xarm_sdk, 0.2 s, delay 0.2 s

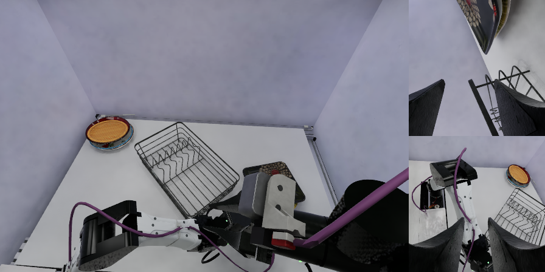R 61 -71 468, 24 96 -16, 95 -21 23, 30. L 288 -188 115, 72 -59 -37, -14 40 -91, 65. Camera -71 -63 800, 68 3 -74, 6 -100 1
right.set_servo_cartesian([61.5, -71.1, 468.3, 124.7, -74.0, 132.0])
right.set_gripper_position(272)
left.set_servo_cartesian([287.8, -187.5, 114.6, -112.2, 12.0, -134.2])
left.set_gripper_position(595)

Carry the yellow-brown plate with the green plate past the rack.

right.set_servo_cartesian([61.4, -71.0, 468.3, 124.7, -74.0, 132.0])
right.set_gripper_position(273)
left.set_servo_cartesian([284.6, -194.1, 135.1, -109.1, 9.5, -134.3])
left.set_gripper_position(608)
